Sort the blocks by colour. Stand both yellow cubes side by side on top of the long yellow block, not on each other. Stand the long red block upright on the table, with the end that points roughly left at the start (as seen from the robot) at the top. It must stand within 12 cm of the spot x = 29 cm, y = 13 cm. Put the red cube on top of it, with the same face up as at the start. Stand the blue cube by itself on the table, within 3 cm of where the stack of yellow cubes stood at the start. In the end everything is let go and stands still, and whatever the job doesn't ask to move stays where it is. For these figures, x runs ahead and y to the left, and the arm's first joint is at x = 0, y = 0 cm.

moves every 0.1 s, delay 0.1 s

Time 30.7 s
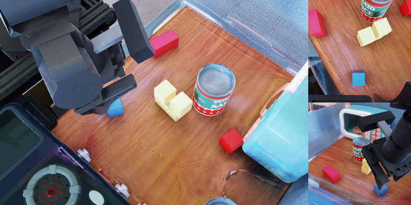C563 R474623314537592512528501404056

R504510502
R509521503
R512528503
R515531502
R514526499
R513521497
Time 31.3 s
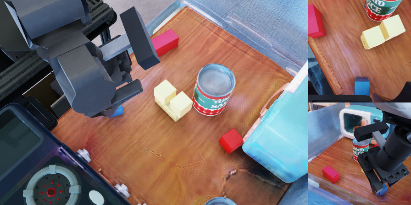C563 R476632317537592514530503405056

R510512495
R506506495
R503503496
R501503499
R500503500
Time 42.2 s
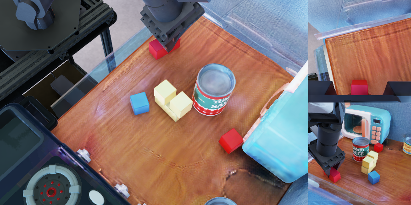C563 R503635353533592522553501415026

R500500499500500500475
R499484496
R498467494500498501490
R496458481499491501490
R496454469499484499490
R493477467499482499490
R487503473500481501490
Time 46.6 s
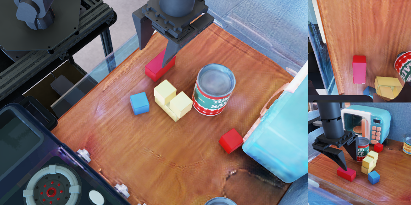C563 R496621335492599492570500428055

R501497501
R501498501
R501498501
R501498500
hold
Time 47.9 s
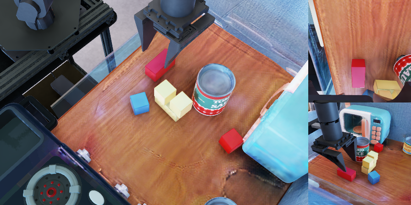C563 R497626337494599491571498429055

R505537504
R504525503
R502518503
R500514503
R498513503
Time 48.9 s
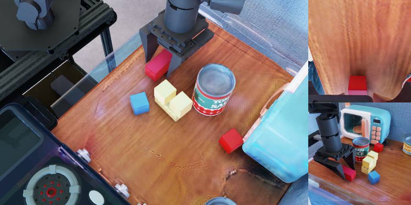C563 R498635338492599491570499429055

hold
R502499500
hold
hold
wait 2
R501499499499500500460
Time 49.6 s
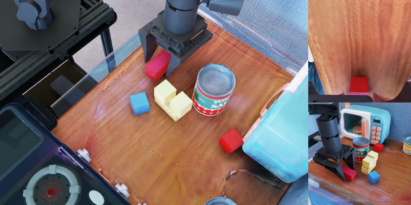C563 R498635338492599492570499429055

R501499500499500500460
R501499499499500500460
R501499500500500500475
R501499500500500500475
R501499500500500500475
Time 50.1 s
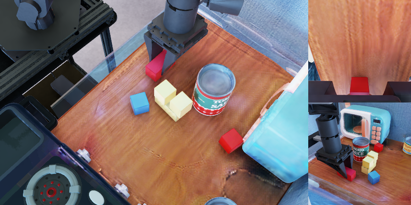C563 R498635338492599492570499429027

R503484501501500499490
R505469503
R509463507513503486490
R510463510525505475490
R509469514535506465490
R512476516539505461490
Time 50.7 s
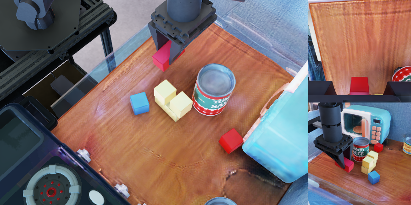C563 R502624338513599508564498424027

R517486524540502458490
R525489529540500454490
R531486528538500451490
R534481525535501448490
R536477521530502448490
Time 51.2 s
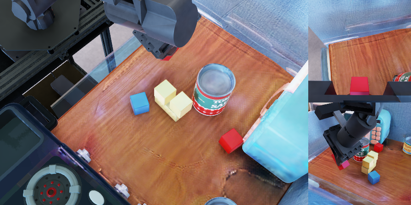C563 R506624345558567546556509417027

R534475518527502449490
R537476516521502455490
R540476514516501461490
R540486513509500469490
R536501515506500477490
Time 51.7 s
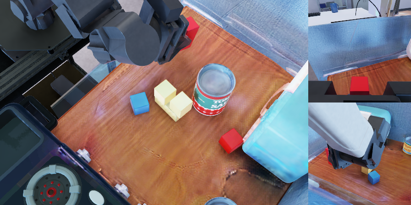C563 R517625351581524554553509416027

R527510517504499483490
R521513514502499487490
R515508506499501488490
R511501497496502489490
R506498495497503493490
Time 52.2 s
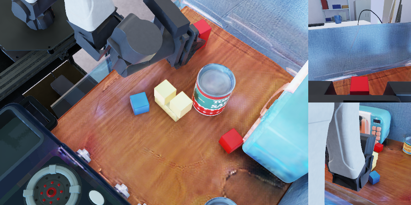C563 R522632356581513557556508418027

R503498496498503496490
R501498498499503498490
hold
hold
R498501500
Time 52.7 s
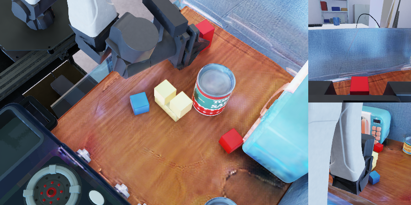C563 R523631355583511555555504417027

R498502500
hold
hold
hold
hold
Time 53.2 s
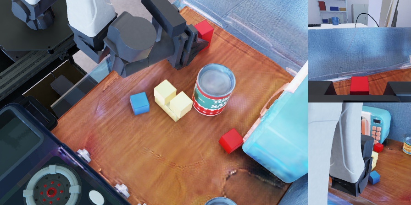C563 R523631356583511554554505416027

R500500500500500500519
R500500500500500500519
R500500500500500500519
hold
hold
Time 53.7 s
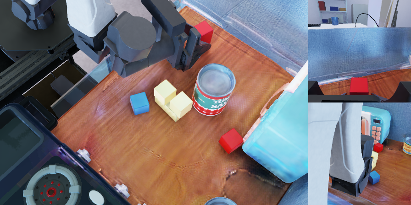C563 R523631355583511554554505416045

hold
hold
hold
R489489501500499501512
R479477503500499501512
R466457497498499503507
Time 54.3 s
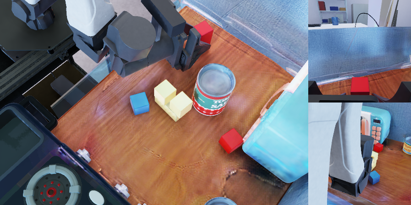C563 R521630356583512554554506416058

R459443489495499505500
R463448473494498512500
R467458463496497520500
R473468448498498527500
R477464434495498528500
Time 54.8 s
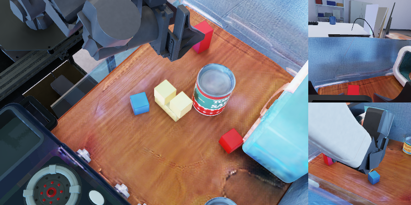C563 R516613345585519550551498414056

R485462420492498528495
R492464411490498529495
R497472406489498531500
R500483407489497531500
R502500415493497527500
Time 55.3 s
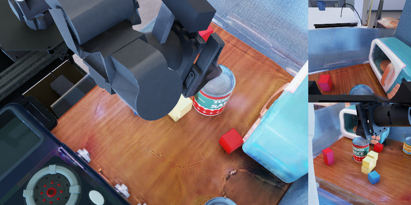C563 R524601307579545542549496413050

R500516430497496521500
R492544465503497516500
R493559483505497511500
R490559506504498507500
R491552515501498503500
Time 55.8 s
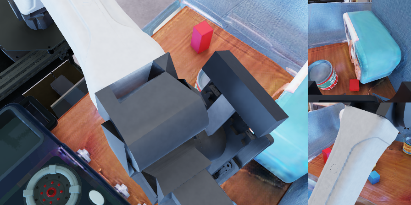C563 R525616293570556545551506414050

R494531510
R500504498493499497500
R508483488489499494500
R508480490490499494500
R505481493492499495500
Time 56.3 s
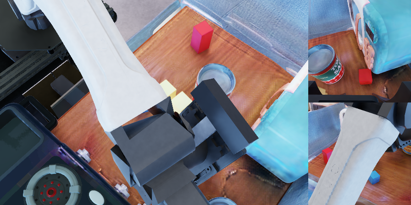C563 R523628296568557547551510414050

R504482495493499496500
R502484497495499497500
R501491498497499498500
R500497499
R500501500
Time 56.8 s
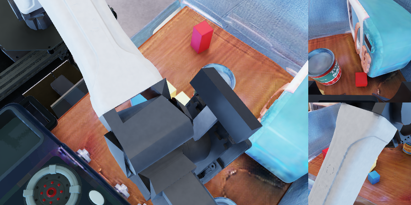C563 R523624295569557544551504414050

hold
hold
hold
R499502501
R499503501
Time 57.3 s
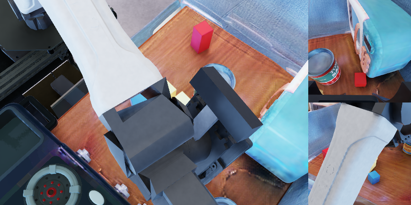C563 R524623295570557544552503415050

R499503501
R500503501
R500503500
R500502500
R507510502
R514519504
R518526506
R518532508
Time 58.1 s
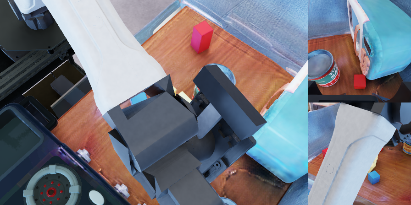C563 R527624296570557544553501415050

R513534508502502502500
R510531505502502502500
R508525503501503501500
R507522502
R503518502502502501500
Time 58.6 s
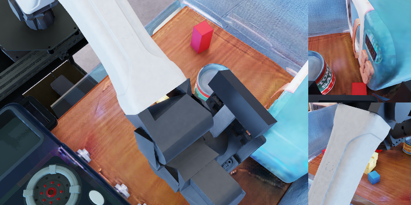C563 R531632299569557544553502415050

R501513501502502502500
R500511501
R499510501
R499510501
R499510502
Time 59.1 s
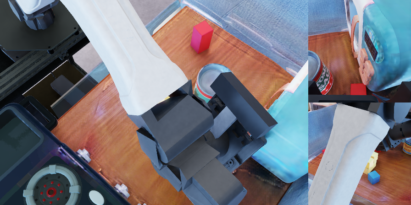C563 R532633298570557544552502415050

R499509502
R498508503
R498505502
R499502501
hold
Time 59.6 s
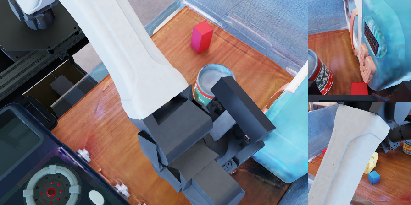C563 R531636299569557544551504414050

hold
hold
R500499500500500499460
R500499500500500499460
R500499500500500499463
R500499501500500500475
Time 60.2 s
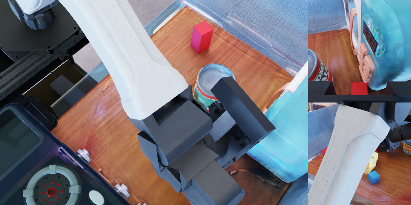C563 R532636299569557544551504414027

R500499501500500500475
R500499501500500500475
R486492499
R472484497
R453469501
R436454503
R438438517
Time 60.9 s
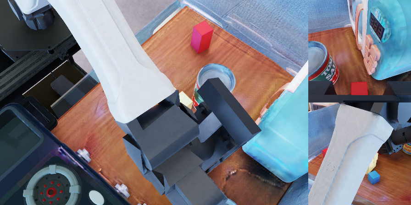C563 R518631298569558544549507413027

R447429532497497498490
R469432554497496498490
R487441569499496498490
R504453576
R516460576
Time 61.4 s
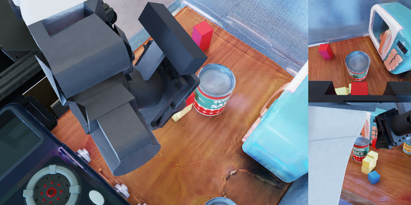C563 R508610317568558545552504415027

R525467571
R530472566499504498490
R531488561499506498490
R532502557499508498490
R526519535499509498490
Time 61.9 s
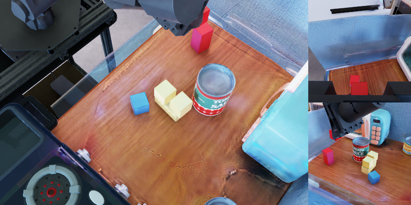C563 R516606351565558550558506418027

R522527513499509497490
R517515493498509495490
R515501488496507494490
R514492490496504494490
R510491492497503495490
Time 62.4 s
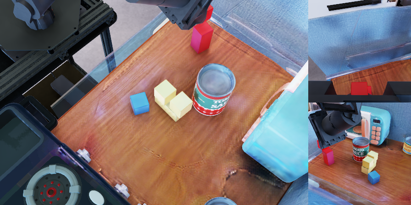C563 R519614356568558546552506415027

R506493494498502497490
R504494496
R503495497
R502495498
R502495498
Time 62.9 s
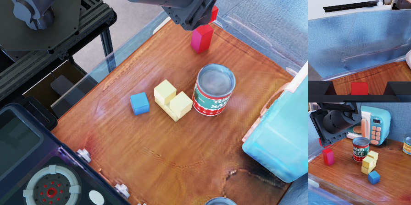C563 R520614355569557544551505414027

R502495499
R502495499
R502495499
R501496500
R501497500
R500498500
hold
